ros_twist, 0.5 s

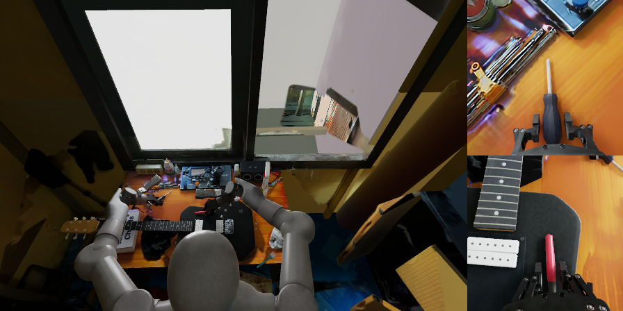R 523 89 65, 1 65 -76, 99 9 9, 23. L 630 363 19, 48 -32 -82, -64 -76 -8, 34. Camera -115 -46 1165, 69 -2 -73, -3 -100 0

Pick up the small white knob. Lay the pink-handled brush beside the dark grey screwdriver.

right_twist: {linear: {x: -0.003, y: -0.076, z: 0.068}, angular: {x: -0.07, y: 0.05, z: -0.16}}
right_gripper: {position: 0.023}
left_twist: {linear: {x: -0.008, y: -0.026, z: 0.102}, angular: {x: 0.02, y: 0.00, z: -0.06}}
left_gripper: {position: 0.035}
